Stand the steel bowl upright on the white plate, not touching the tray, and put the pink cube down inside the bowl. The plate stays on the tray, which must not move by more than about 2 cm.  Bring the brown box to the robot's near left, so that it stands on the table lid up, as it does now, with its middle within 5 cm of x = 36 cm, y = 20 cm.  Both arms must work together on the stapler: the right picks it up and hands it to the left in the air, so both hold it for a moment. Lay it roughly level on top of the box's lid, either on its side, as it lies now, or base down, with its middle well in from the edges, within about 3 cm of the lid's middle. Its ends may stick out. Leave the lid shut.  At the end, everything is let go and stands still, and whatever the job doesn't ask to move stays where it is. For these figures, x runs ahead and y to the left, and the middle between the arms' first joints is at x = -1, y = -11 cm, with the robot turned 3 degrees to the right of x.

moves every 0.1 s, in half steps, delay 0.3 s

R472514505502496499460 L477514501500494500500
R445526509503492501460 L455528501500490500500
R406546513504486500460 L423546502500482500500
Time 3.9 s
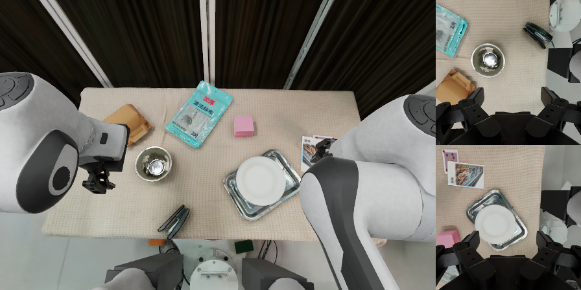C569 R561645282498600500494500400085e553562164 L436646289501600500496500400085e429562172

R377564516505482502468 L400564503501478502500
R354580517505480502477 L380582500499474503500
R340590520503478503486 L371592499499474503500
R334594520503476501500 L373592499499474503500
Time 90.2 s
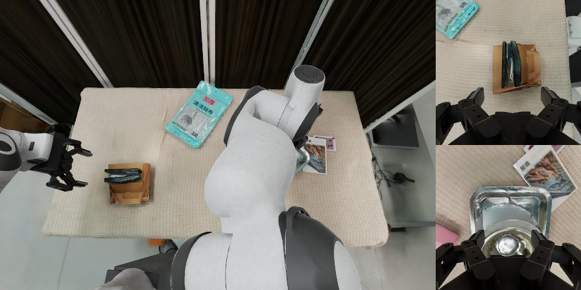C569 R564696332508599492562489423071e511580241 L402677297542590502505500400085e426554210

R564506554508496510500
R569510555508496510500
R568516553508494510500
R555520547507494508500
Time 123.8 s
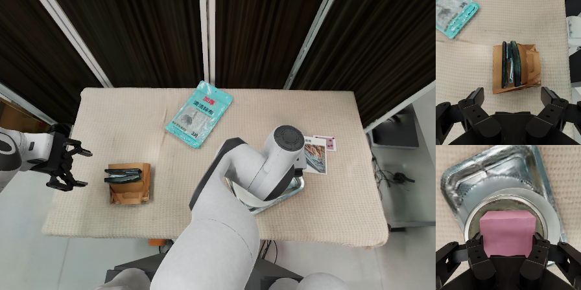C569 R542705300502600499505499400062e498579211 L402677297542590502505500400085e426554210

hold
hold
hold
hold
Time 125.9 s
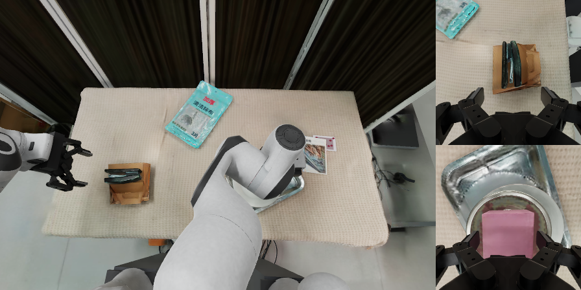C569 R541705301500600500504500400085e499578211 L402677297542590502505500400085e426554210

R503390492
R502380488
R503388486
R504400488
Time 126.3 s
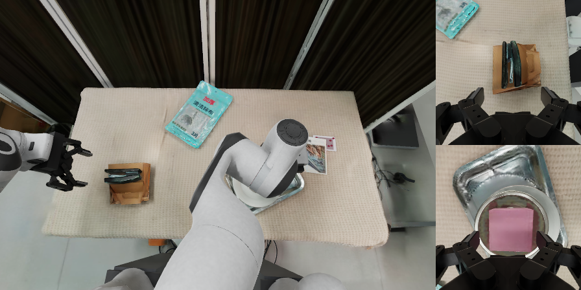C569 R541697302500600501506501400085e499577207 L402677297542590502505500400085e426554210

R505434490
R505462491
R505484491
R507492491496504500500
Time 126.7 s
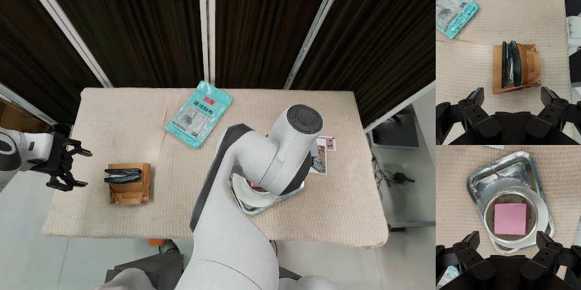C569 R541681302499600502506502400085e500576197 L402677297542590502505500400085e426554210

R505494491
R504494494
R501496497
hold
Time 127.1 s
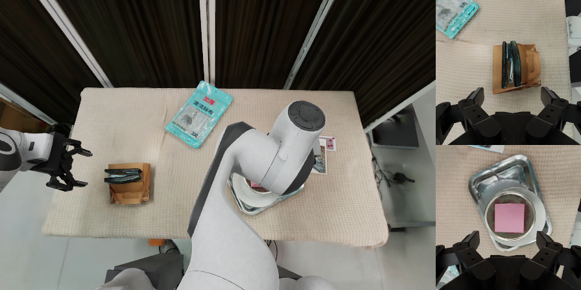C569 R541678301500600501505501400085e500576195 L402677297542590502505500400085e426554210

R496500500
R496500500
R496500501
hold
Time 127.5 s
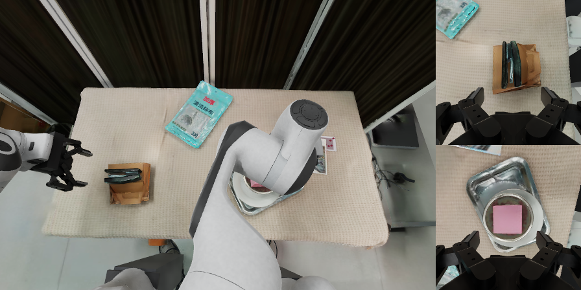C569 R542678301501600500504500400085e500576195 L402677297542590502505500400085e426554210

hold
hold
hold
hold
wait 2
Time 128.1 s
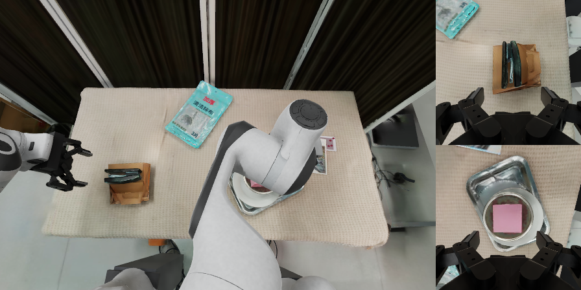C569 R541678301500600500504500400085e500576195 L402677297542590502505500400085e426554210

hold
hold
hold
hold
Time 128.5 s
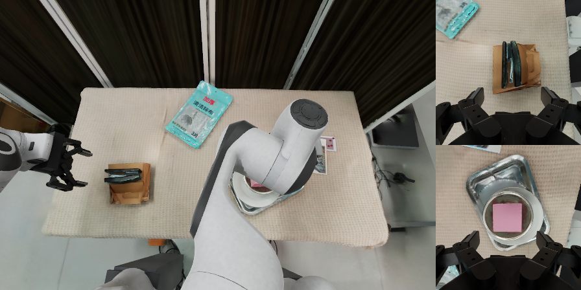C569 R541678301500600500504500400085e501575195 L402677297542590502505500400085e426554210

hold
hold
hold
hold
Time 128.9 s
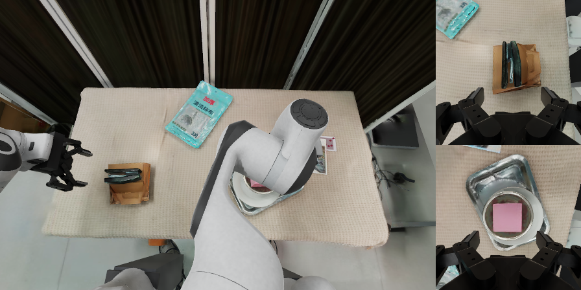C569 R541678301500600500504500400085e501575195 L402677297542590502505500400085e426554210

done
